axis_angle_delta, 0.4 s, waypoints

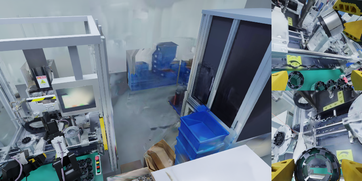R 434 -62 262, 71 35 -61, -2 -86 -51, 59. L 314 17 220, 86 -44 -25, -25 -80 55, 78. Camera -448 -399 1104, 81 -24 -53, -29 -96 0

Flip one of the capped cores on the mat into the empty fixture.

right position: 4.9 -3.9 -0.4; rotation: -0.99 -0.12 0.01 23.1; gripper: 1.9
left position: 0.1 -1.1 -7.4; rotation: 0.99 -0.07 -0.11 23.2; gripper: 7.8
